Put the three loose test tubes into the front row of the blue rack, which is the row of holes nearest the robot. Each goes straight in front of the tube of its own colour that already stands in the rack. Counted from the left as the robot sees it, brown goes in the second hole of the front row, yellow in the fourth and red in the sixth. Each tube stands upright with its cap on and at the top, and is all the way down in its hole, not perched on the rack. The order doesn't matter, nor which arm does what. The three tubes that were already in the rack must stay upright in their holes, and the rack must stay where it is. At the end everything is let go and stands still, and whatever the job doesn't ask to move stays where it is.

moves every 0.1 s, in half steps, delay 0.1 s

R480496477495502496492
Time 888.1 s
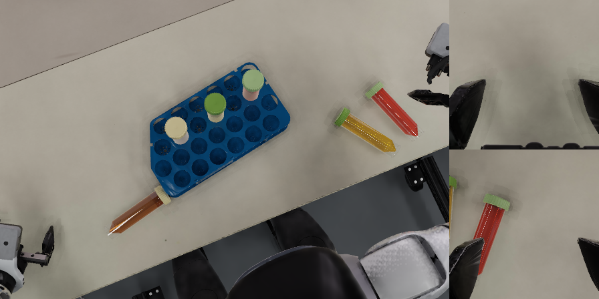C581 R583694313458587526548497588082e596654253 L415707250499571570597516485083e451669187

R461492457493504492492
R454488453493504492495
R444492455495506496491
R446502451494508495491
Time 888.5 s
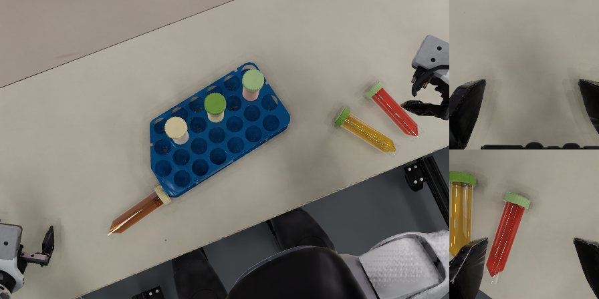C581 R577693305464590523550498587071e597653250 L415707250499571570597516485083e451669187

R459506460494506495495
R470508470495504496491
R477512473495504496492
R474516472493504497488
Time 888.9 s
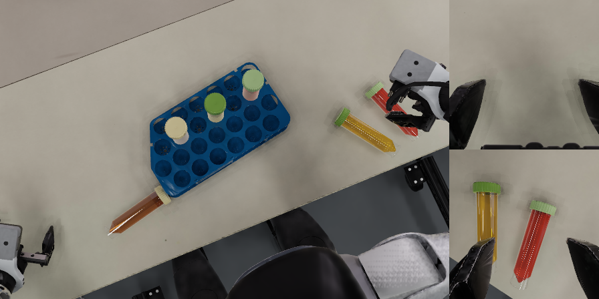C581 R570694300468592522551497586059e597654248 L415707250499571570597516485083e451669187

R476518473491506496491
R483512481495504497495
R486514482493504497500
R487516485495504497500
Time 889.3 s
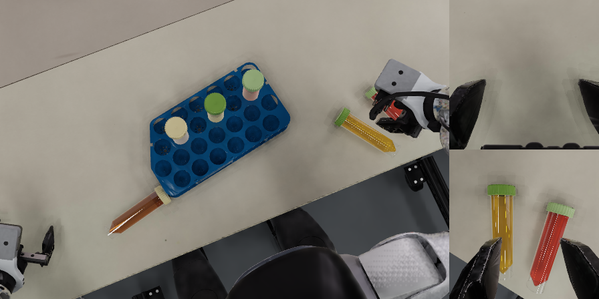C581 R567696296471594520553499585051e597654249 L415707250499571570597516485083e451669187

R486518484493504497500
R491514487e500496504
R494514488493502497500e498494508
R494516490492504494500
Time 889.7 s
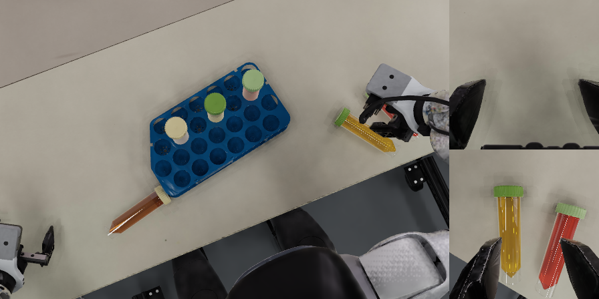C581 R565698295473595518554500584051e596655251 L415707250499571570597516485083e451669187

R493518492492504494500
R494520490491504491500
R498516490492504494500
R499510493
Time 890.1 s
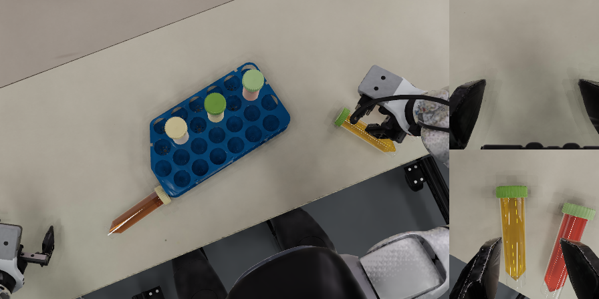C581 R564700294477596515556500583051e595655253 L415707250499571570597516485083e451669187

R501506494
hold
hold
hold
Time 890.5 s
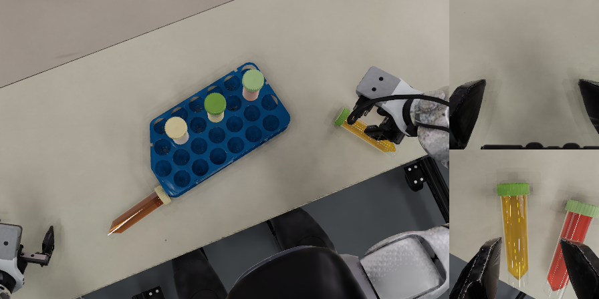C581 R564700294478597514557501582051e595655255 L415707250499571570597516485083e451669187

R480516499495496496500 L513492502497506501500
R463532498494494490500 L525482503493512501500
R464546496491494487500 L543476503488516501493
R479556488487498485500 L553476506488516501493
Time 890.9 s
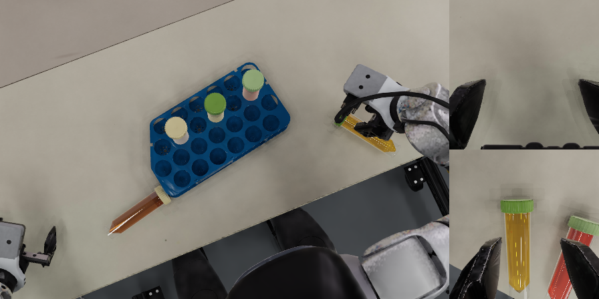C581 R558703295480597513554500584051e592657259 L418704250501574567596517479081e451668186

R492548489489500490500 L561480507488518501493
R498540495494500495500 L561478507488518501500
R503522499497500496484 L561482507488518501495
R501510503501500498484 L564486506487518500500
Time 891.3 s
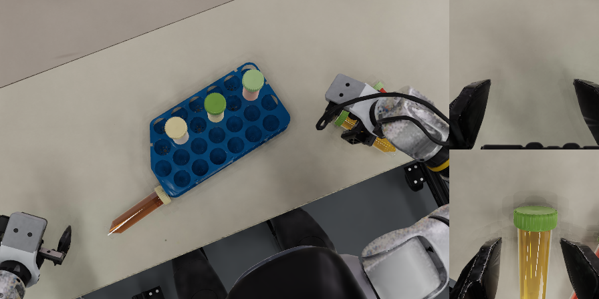C581 R557710293484598507553502585044e589661261 L428701252507578562593517467073e450665185

R501504503501500498472 L564488505487518500495
R500502504503502499480e503490504 L563488504487518500500
R499500502500500500489e503488504 L560490505487518500495
R499502497497500501488 L558492504487518500500
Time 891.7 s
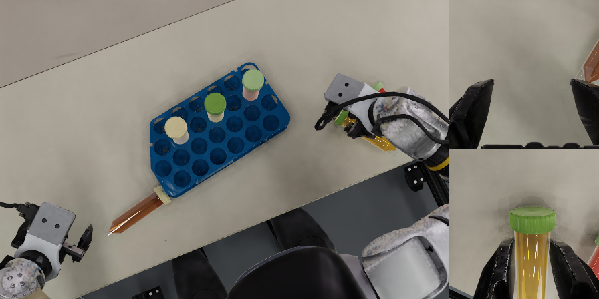C581 R557711294486599509554500584028e589660262 L439698253513583554588515455068e448662186

R482480505504492511488 L555494502487516500495
R468458511509484518490 L553496501487516500500
R450444511514480522490 L545500499487514500495
R435442506515480525490 L537502498488512501500
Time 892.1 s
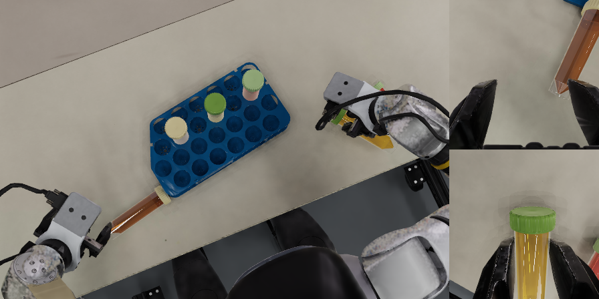C581 R553706295478597511548502588028e590658262 L448696254517586547582514445062e446659189

R436450500511482523490e497484510 L529504496489508499500
R435456491511484523490e496492509 L521504497492506498500
R432458485510484525490 L517502497494506499500
R428462483509486527490 L514502498494504499500
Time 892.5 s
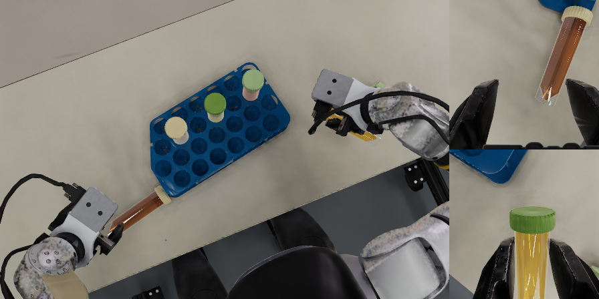C581 R541698294462592513538503592028e589658264 L452696254520588543579511440061e444658192

R431464482510488525490 L513502500493504501493
R431464478510488525490e480522513 L513502500493504501493
R440468477509488522490e484516510 L512504497494504499500
R437468474507490526490 L512504497494504499500
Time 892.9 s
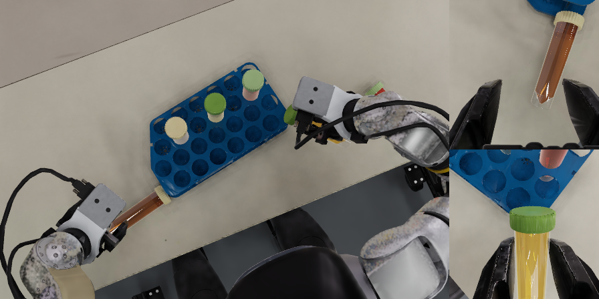C581 R530692291448584515531502595028e585664266 L454696255520589540577511437054e443657195

R429468472509490531490 L512502497494506499500
R442472477507492526490 L510502498496504500500
R445470476508494529490 L510504498494504499500
R436466476510496534490e490522493 L513502500493506501500
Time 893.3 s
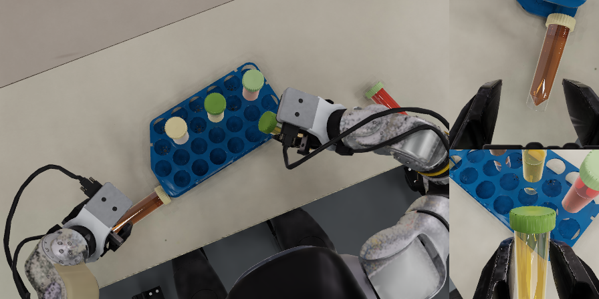C581 R519688287434573517527503596028e581669266 L456696255521590537575510434054e443657196

R452474479507496526490e502506492 L511502501496504500500
R456474481507498526490 L511506496494504499500
R451470481507500532490 L512506497494506499500
R460474483507500528490 L512504499494504499500
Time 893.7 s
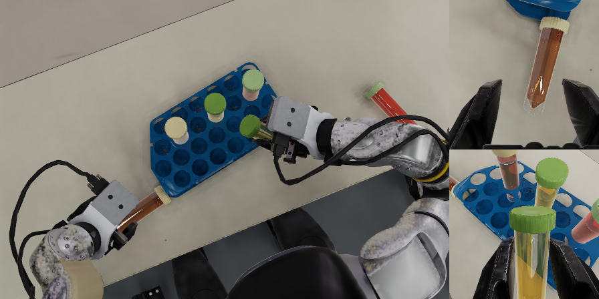C581 R510683284421559518525503597028e580672264 L458696255522591534572508431054e442656199

R468476489509504527490e511510477 L512504499493506501500
R471476495511508528490e514510471 L512504499493506501500
R470476492508506529490 L512504499494506499500
R475472497510510529490 L512508499494506499500
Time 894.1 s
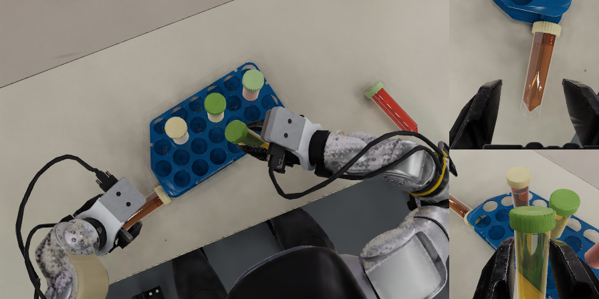C581 R505680283414545524528502596028e580676259 L460696255523593530569506428054e442656201

R481474498509512527490 L513506502494506499500
R484476497510510525490 L510506503493506501500
R490474497512512526490e524498465 L508508502493508501500
R494472495513514528490e535486459 L506510501490510502500
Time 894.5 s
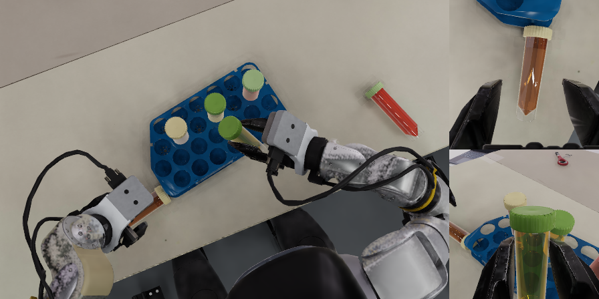C581 R503678284411533533536502593028e581679252 L463697255524594525565504424054e441655204

R492470489511510528490 L505510503493510501500
R494468488512510530490 L505508504492512503500
R502472487513512528490 L503510504490514502500
R502476487510508520490e509500467 L500506504493510501500
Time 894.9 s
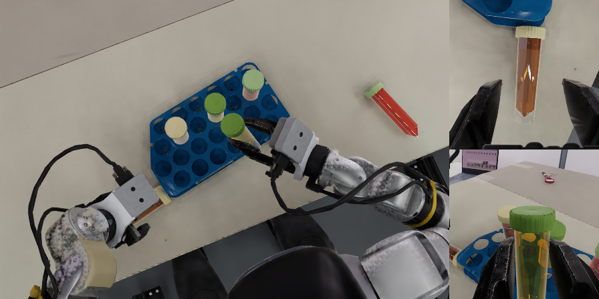C581 R504676284412518543544501590028e584679246 L464697255525595518559500419054e441654206

R496476489507502512490e507494495 L499506502496504500500
R494484488501498507490
R495488491497500505490 L497500505
R497490492 L497500505
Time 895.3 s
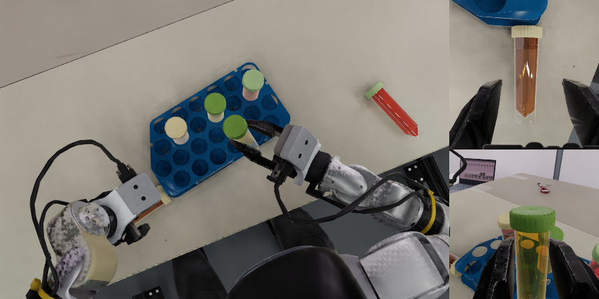C581 R504674284412514545545499589028e585679243 L464698255525595515557498418054e441654208

R495490491497498505490 L497500505
R494490488497498505490 L498500504
R495490491
R497492492
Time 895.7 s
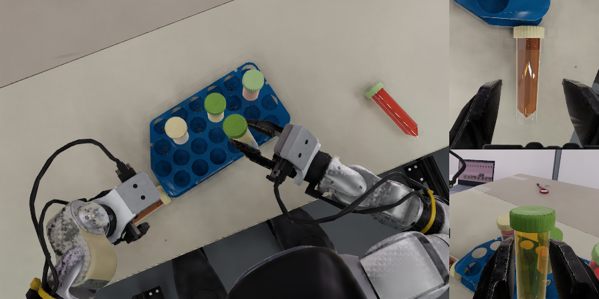C581 R504674284412514546546501589028e585679243 L464698255525595516557499418054e441654208

R497490492
R497490492
R497490492
R497490492
R497490492
R497490492
R497490492
R497490492
R497490492
R497490492
R497490492
R497488492
R497488492
R497488492
R497488492
R497488492
R487500494509494509490
R478514494514492516490
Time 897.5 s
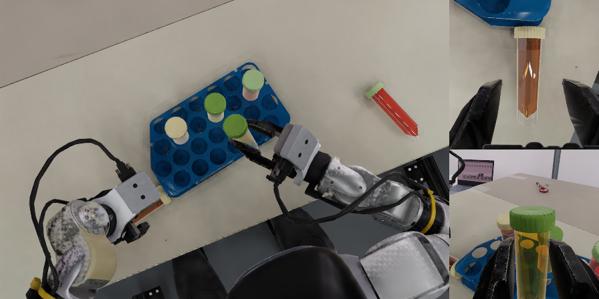C581 R503673283411512544545501589028e585679243 L464698255525595516557499418054e441654208

R478530505510498512490
R484570532498506495490
R493604552486512478490
R498616559484516474490
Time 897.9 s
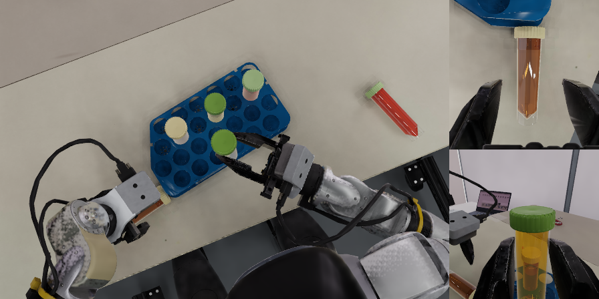C581 R498665277407492537537496593028e582682240 L464698255525595516557499418054e441654208

R509626555483516476490
R515632552484516479490
R522636546487514485490
R525630541489514490490
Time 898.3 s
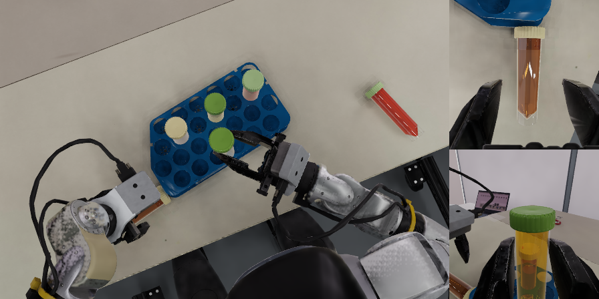C581 R498669279408489538539497592028e581683238 L464698255525595516557499418054e441654208

R525628536491512491490
R520622532488512488490
R516622530487510485490
R516624528486510484490
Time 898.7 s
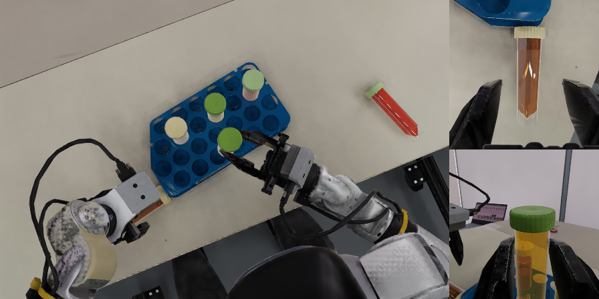C581 R501671279411477539541497591028e580684234 L464698255525595516557499418054e441654208

R516626526486508484490
R515626523486508484490
R513622524485508481490
R509616522482508478490
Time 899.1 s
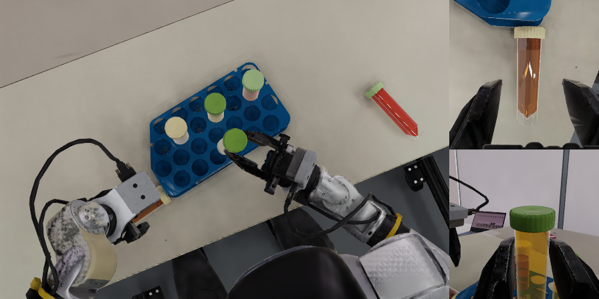C581 R502674280413470539542496591028e578685232 L464698255525595516557499418054e441654208

R506610521481506475490
R506608521479506474490
R505610522477508473490
R505608522477508473490
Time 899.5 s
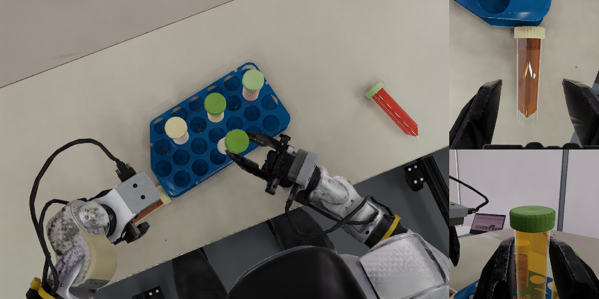C581 R502675280413470539542496591028e577686232 L464698255525595516557499418054e441654208

R506602521481506475490
R506590519483506476490
R506576516485506480490
R506574516485506480490
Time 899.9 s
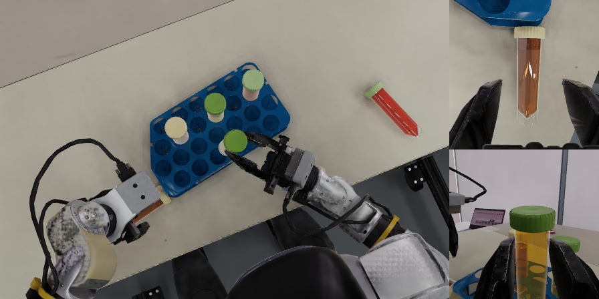C581 R502678280412472539542497591028e577686232 L464698255525595516557499418054e441654208

R506572514485506480490
R506570514485504480490
R506564512485504481490
R506564512485504481490
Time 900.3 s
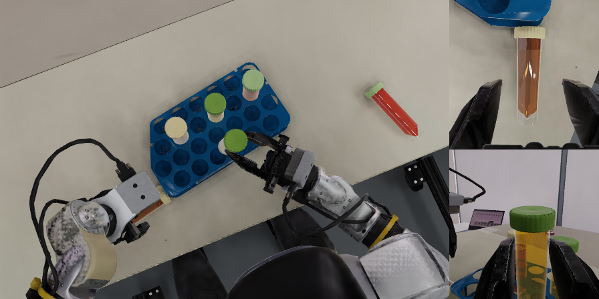C581 R502679281413472539542496591028e577686233 L464698255525595516557499418054e441654208

R506564512485504481490
R506564512485504481490
R500546513483504476490
R497528516480504473490
R494508517480504468490
R495488515481504471490
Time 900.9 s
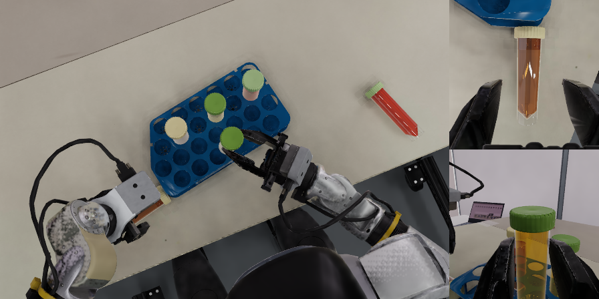C581 R501679282410484541542497591028e579684235 L464698255525595516557499418054e441654208

R501472512482504473490
R506460510485504477490
R512480508487504480490
R517502506490504484490
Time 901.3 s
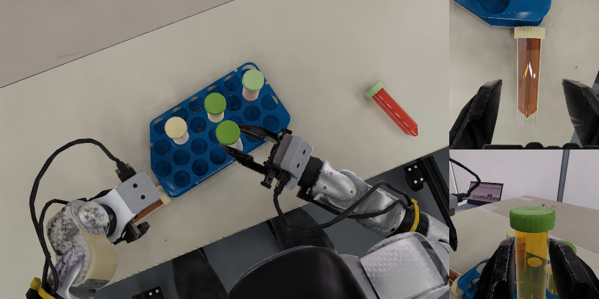C581 R501672281409500541541498591028e584681239 L464698255525595516557499418054e441654208

R521514508491506487490
R522514509492506489490
R520512510494504490490
R515512514495504493490e515482510
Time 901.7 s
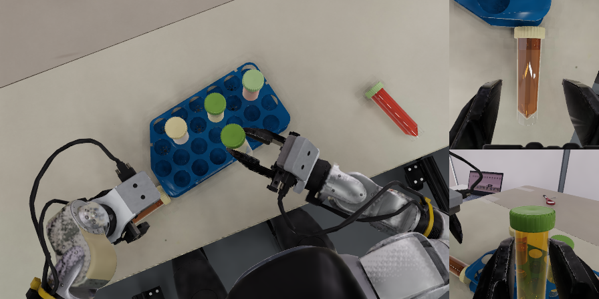C581 R503672280409507542542498591028e586678240 L464698255525595516557499418054e441654208

R509508513497504496490e511486510
R506504512
R504502511
R504504511
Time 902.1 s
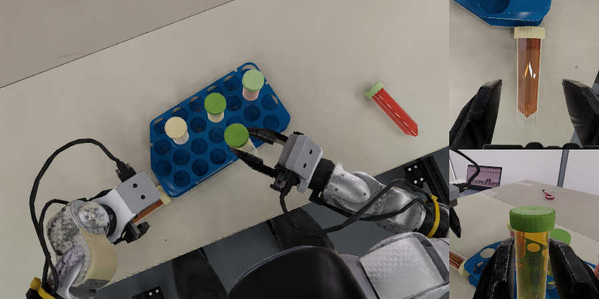C581 R504673280410509542542498591028e588677241 L464698255525595516557499418054e441654208

R504504511
R505506513
R504508511
R504506511
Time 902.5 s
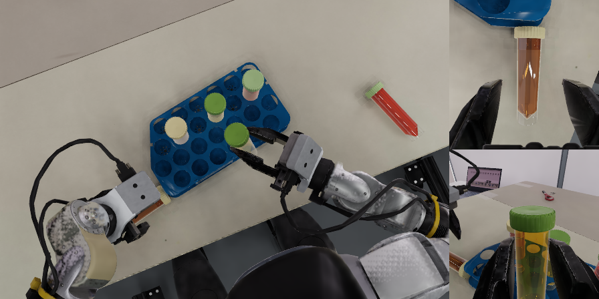C581 R504673281410509543543499590028e588676241 L464698255525595516557499418054e441654208

R502504505
hold
hold
hold
